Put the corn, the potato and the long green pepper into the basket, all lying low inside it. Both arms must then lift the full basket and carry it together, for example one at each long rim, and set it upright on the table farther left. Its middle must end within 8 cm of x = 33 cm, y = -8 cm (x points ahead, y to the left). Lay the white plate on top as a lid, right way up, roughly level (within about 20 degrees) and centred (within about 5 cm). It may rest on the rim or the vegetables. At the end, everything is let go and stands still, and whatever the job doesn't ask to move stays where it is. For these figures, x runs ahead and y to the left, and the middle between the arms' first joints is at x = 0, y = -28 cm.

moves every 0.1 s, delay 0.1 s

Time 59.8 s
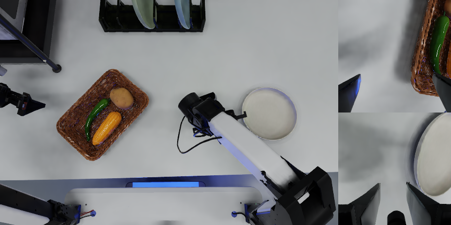C577 R552675283551584517583447518029 L400660295544589511585462464089

R523501504499493490500 L504499499
R516501502500495493500 L504499498
R514501501500497495500 L504499498
R513501501500498495500 L504499498
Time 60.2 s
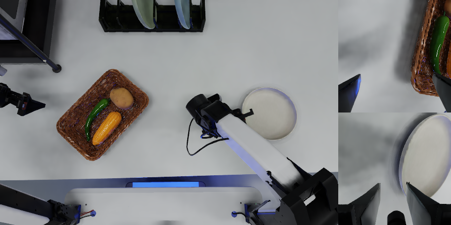C577 R559675284556580520576440525029 L400660295544589511585462464089

R513501501500498495500 L504499498
R512500501500497496500 L504499499
R512500501500498496500 L503499499
R509501501500498496500
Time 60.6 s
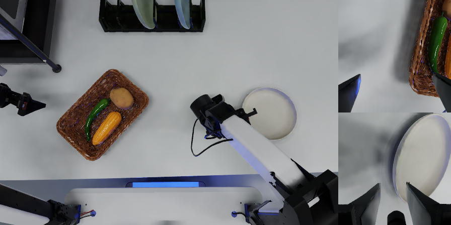C577 R562676284558579521574438527029 L400660295545588511585461464089

R509501500500499497500
R510501500
R508500500
R505500500
